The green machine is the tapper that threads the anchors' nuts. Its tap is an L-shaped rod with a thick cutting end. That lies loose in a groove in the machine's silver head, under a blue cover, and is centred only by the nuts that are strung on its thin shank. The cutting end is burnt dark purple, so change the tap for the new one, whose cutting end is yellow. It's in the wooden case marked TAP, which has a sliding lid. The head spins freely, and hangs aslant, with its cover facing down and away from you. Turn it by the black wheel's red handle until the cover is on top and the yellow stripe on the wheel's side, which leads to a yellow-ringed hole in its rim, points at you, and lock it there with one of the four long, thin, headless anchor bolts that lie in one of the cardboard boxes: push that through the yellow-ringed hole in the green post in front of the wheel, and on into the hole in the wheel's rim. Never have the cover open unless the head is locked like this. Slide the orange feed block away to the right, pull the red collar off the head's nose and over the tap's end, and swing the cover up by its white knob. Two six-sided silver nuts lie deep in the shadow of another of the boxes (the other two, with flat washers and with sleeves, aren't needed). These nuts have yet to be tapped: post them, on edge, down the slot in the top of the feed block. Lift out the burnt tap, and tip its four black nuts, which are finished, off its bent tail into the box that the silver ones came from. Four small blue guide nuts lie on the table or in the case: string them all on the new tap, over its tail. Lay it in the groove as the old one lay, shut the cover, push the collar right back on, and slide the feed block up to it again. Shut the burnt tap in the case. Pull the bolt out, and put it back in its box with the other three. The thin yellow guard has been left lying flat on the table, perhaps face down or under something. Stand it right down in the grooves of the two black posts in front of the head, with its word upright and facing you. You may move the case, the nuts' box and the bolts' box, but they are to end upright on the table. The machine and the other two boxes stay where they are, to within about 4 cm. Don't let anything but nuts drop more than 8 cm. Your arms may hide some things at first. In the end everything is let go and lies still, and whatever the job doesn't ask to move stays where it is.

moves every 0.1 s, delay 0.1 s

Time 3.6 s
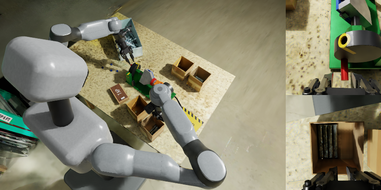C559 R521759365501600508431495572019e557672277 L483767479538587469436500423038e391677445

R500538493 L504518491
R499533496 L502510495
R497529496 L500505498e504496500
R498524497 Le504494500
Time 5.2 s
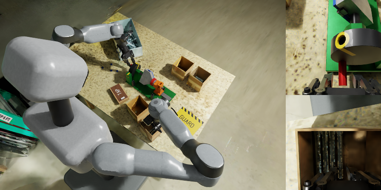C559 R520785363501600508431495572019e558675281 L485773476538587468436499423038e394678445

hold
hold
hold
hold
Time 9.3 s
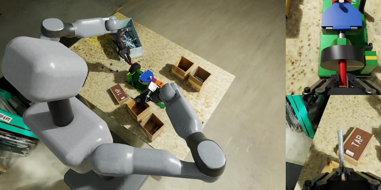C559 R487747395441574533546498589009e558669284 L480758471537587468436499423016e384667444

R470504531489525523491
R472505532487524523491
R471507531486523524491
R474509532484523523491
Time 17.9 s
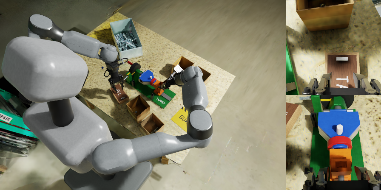C559 R531761429456582536564501577051e555672314 L464770421515595474415499447043e373659442

R499499502
R499499501
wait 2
R500499501501500500460 L505505492
R500499501501500500460 L510511484
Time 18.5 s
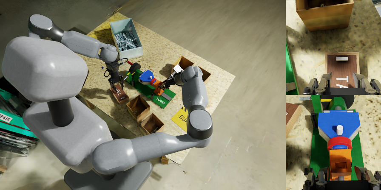C559 R531761429456582536564500577046e555672314 L464770421515595474416499446043e374659442

R500500499500500500460 L512514478
R501500501500500500464 L512515479
R501500501500500500464 L508515487
R501500501500500500464 L503515493
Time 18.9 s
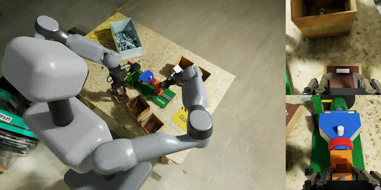C559 R531761429456582536564501577036e555672313 L468776414515595474416499446043e379662443

R508500495 L501509499
R514500489 L501504499
R522500482 L502500499
R525500479
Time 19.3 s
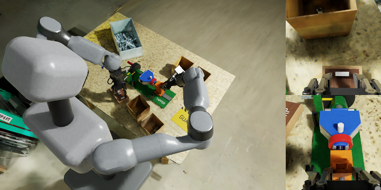C559 R533761427455582536563500577036e556672312 L468779413515595474416499446043e381663444

R524500479 Le504493499
R522500482 Le504493499
R517499485
R514500488
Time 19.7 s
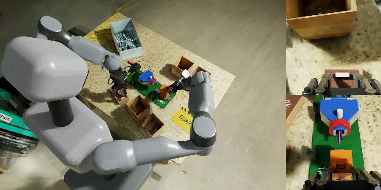C559 R541761420456582536564500577036e557672306 L468779413515595474415499447043e382662444

R508500493
R504499496
R502499498
R502500498
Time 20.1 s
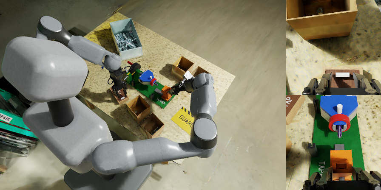C559 R544761418456582536564500577036e557672305 L468779413515595474416499446043e382662444

R502500498
R502499498
R501499499
R500500499
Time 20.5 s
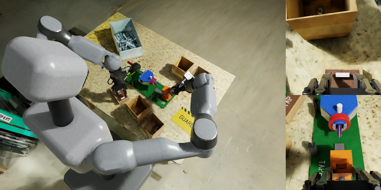C559 R544761418456582536564500577036e557672304 L468779413515595474415499447043e382662444

R500500500
hold
R500500500500501500536 L500500500500500500460
R500500500500501500536 L500500500500500500460
R499500500501500500532 L500500500500500500468
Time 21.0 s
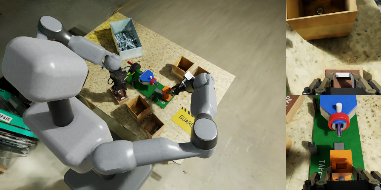C559 R545760418456582536564500577047e557672304 L468779413515595474415499447029e382662444

R497500501501500500515 L500500500500500500475
R498501500 L500500500500500500475
L500500500500500500475
hold
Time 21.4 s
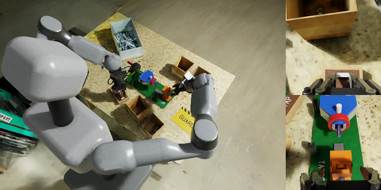C559 R544760418456582537564500576071e557671304 L468779413515595474415499447026e382662444

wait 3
R496491504499500499500
R492483507
R478483520496499495500 L497503505
R467490528493499491500 L494506509
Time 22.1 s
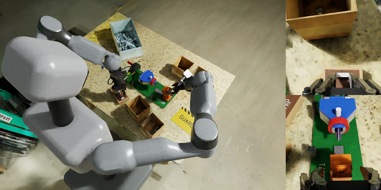C559 R543757419458584536566501575071e556669306 L468779413515595474415499447026e382662444

R457495535492497489500 L489506518
R456499534491497489500 L484506526
R463507529493497491500 L481506531
R470512525495497493500 L481506531
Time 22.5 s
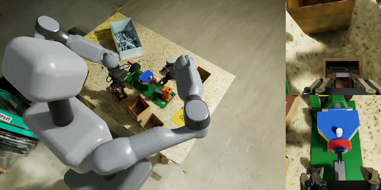C559 R528756431470592525565500576071e551664322 L465779418516595472415499448026e378662443

R481519516497499496500e485496530 L481505531
R486522511e489498521 L480505532
R493521506 L480506532
R493519506 L481506531
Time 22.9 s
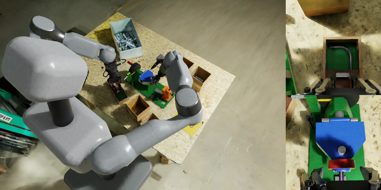C559 R521763437474594522565500576071e546663333 L459779428516595472415499448026e373661442

R494512503 L483505528
R497505501 L484504525
Re495489505 L486503522
Re494487505 L487502519
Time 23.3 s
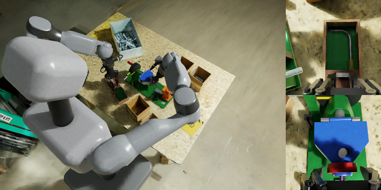C559 R519767438474594522565500576071e545665335 L454779436516595473415499448026e369661442

R503500500 L491502513
L495503507
L497503504
L497502504
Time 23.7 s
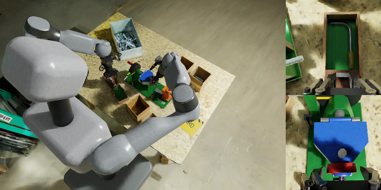C559 R520767438474594522564500577071e544662336 L452779439516595473415499447026e367661441

L497502503
L497502503
L497502503
L497502503
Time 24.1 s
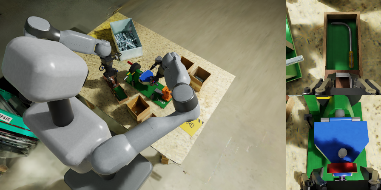C559 R520767438474594522564500577071e544662336 L452779439516595473415499447026e367661441

L497502503
L497502503
L497502503
L497502503
L497502503
R500500500500500500460 L499501501501499500540
R500500500500500500460 L500500500501499500540
R500500500500500500460 L501499498500500500540
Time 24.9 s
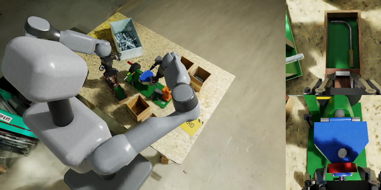C559 R520767438474594522564500577059e544662336 L452779440516595475416500446039e367661441

R500500500500500500460 L502498497499501500540
R500500500500500500460 L502489497499501500527
R500500500500500500460 L502479498500500499516
R506500495e499490499 L509476490501500499505
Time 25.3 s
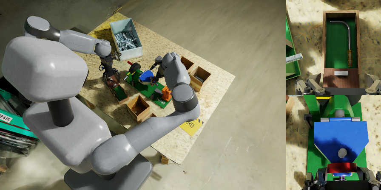C559 R520767438474594522564500577055e544661336 L452777440515596474416499447086e367661441

R511500490e500488495 L514478480502500501500
R520500484 L519485469503502502500
R523500481 L522491464504502502500
R522498475 L521498463504502502500
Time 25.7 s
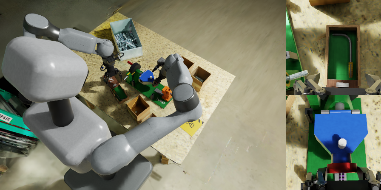C559 R524767435474594522564500577055e545658333 L457771433513597479416499445088e370657441

R518495472 L519502466503502501500
R499487468 L512511476
R484481466 L506518486
R477484458e506476463 L502521494
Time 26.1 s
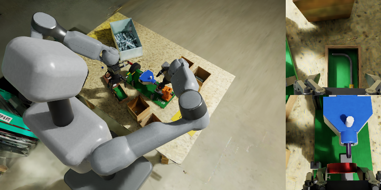C559 R527764424475594522564500576055e549654323 L463774423511598483415500447088e379657442

R480490453e506478459 L501520497
R499500447 L500517498
R514504448 L500514498
R529509454 L500513498
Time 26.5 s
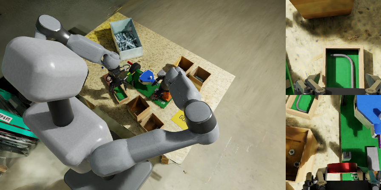C559 R523761406474594522564500577055e552648308 L463781423511598483415500447088e381660443

R533512458 L500512497e510501501
R527523470 L500507497e509498500
R518533480e504512492 L501501498
R509536488 L502498499
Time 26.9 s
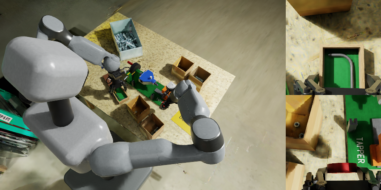C559 R534768393474594523564499577055e554651295 L463785422510598483415500447088e384661444

R505535491 L502499498
R501526496 L502499498
R499520497 L501499498
R500510499 L501499499
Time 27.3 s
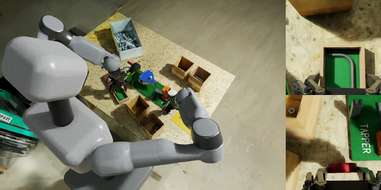C559 R536779390474594522564500576055e555655297 L463785422511598483415500447088e384661444

R499504498
R500501499
hold
R500501499500500500514 L501499500500500501460
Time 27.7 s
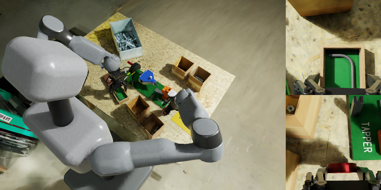C559 R536781390474594522564500576055e556656298 L463785422511598482415500447088e384661444

R500501499500500500511 L501499500500500501460
R499501499500500500509 L501500500501500500460
L500500500501500500460
L500500500500500500460
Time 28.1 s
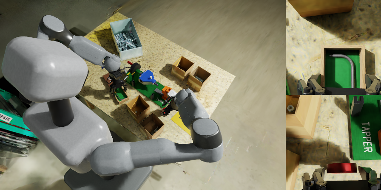C559 R535781390474594522564500577065e556656298 L463785422510598483415500447080e385661444

hold
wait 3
R504489498
R507477495
R507466496500495498500 L499491499
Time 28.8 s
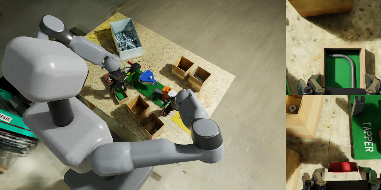C559 R536779389474594522564500577065e555655297 L463785422510598483415500447080e384660443

R504462497501491495500 L499482500
R494469507501481491500 L501482500500493499490
R484478512501472488500 L501487499500485499490
R476482516500467486500 L499493497500478500490e489497498
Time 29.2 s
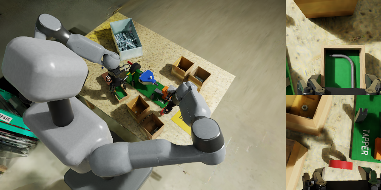C559 R536767389479596518548495588065e553647296 L463780422511598483420499440080e381658443

R473482516500466486500 L500495497500474500490e490498499
R471481518500465487500e486481531 L498497498501474500490
R470481517500464487500e485482530 L497499497500473500490
R467481517500464488500 L498499495500473500490e515468493
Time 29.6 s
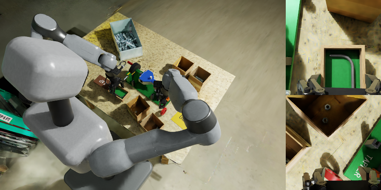C559 R527761394491599510500490599065e548639308 L463778421517598489449499414080e378657442

R465482515499465488500 L496499500502474501490e515471493
R467485514498467489500 L495499499501473501490
R468489512498470489500 L495500498500473501490
R475493508498477492500 L497500496500473500490e503495499
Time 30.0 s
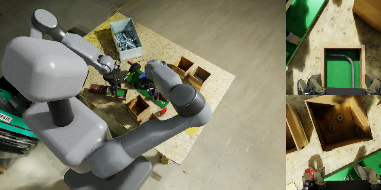C559 R515755399503600508453494588065e540632319 L463778421520598497488499401080e381650441

R480495504498483494500 L498500496500473500490e510489497
R491497502499492497500 L496500497501473501490
R495499501499497499500e501503503 L496500498501473500490
Re503505500 L497501496500473500490
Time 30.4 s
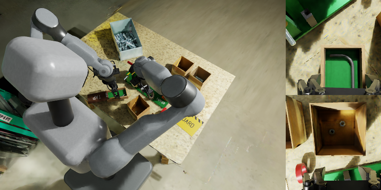C559 R509753401508599507436500577065e535629325 L462777420519598505529500404080e383648440

L498501496500473500490e512498500
L498501496500473500490e512501501
R501499501 L497501497501473501490
L497502496500473501490
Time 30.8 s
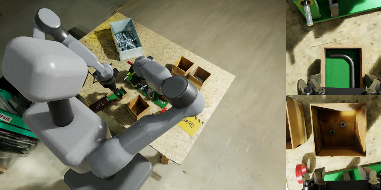C559 R508754401508599506436500577065e536630325 L461778420516598513566499425080e386649441

L498502495500473500490e498526507
L498502496500473500490e494533509
L498503494499472500490
L500503495500473500490
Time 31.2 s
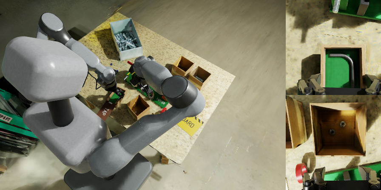C559 R508753401508599506436500577065e536630325 L459778419509598519590500457080e386659443

L499504496500472500490e492549505
L499505496499477499490e494540503
L500506496499482499490
L500509499500490500490
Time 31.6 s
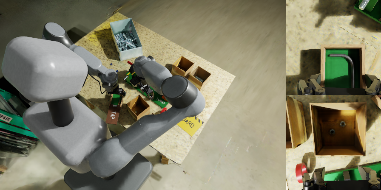C559 R508753401508599506436500577065e536630325 L459780417502598521600500492080e384674445

L500513499e499523500
L500513500e495524499
L498512498
L500506500
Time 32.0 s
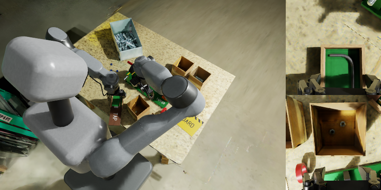C559 R508753401508599506436500577065e536630325 L459784417501598521600500497080e384681445

L500502501
hold
hold
R500500500500500500460 L500500500500500500514
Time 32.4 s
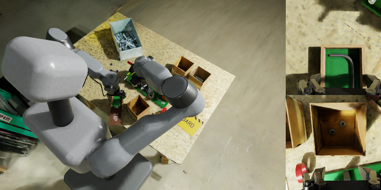C559 R508753401508599506436500577065e536630325 L459785417501598520600500498080e384682445

R500500500500500500460 L500500500500500500510
R490501492500500497466 L500500500500500500509
R481502483499501494485
R467503473498499491495 L500488500
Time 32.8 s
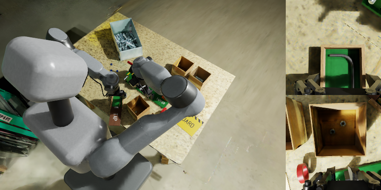C559 R507754399511599507438502578025e535629326 L459785417501598520600500498088e383682445

R461504469498499489500 L500476500e493496500
R467516471497498491500e487506527 L498468507500506499500e481490499
R478528477497498493500e496521529 L495467512500512499500
R492541487498499497500 L487479525501521499500
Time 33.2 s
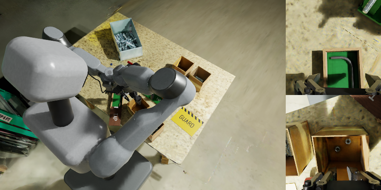C559 R496757390525597505440511579022e529628334 L458776419502598520600500491088e378679444

R502546494 L483493533501529499500
R509541496e513535512 L475501539500533500500
R508533496e516535507 L476501542500535499500
R504527497 L475501545501535499500
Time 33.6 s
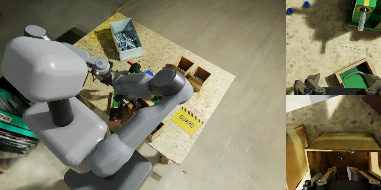C559 R497772388527596505439513578022e531639341 L452773432513598517585498448088e360673440

R504523498 L475501544501535499500
R504519498 L474501545500535499500
R503516498e510522500 L469500550501538501500e519412490
R503515499e511523498 L459500557502543502500e515435490
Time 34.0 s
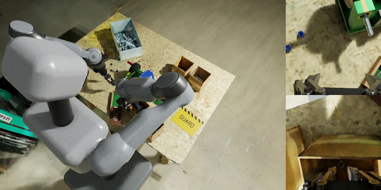C559 R499780388527596504439514578022e534646343 L448773446524597509552495415088e351661435

R501515499 L452500563502547503500e514453491
R501509499 L449500564502550504500e520464496
R501504499 L445500565502553505500e524476501
Re507510496 L444500564502552505500e526490506
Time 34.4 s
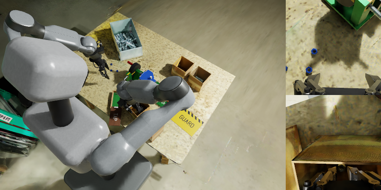C559 R500785388526596504439514578022e537652343 L441773462530595499504498400088e357647434

Re508512495 L448501562502548505500e527503510
R498501499 L464502554502534503500
L479501541501527500500
L485500533501522499500
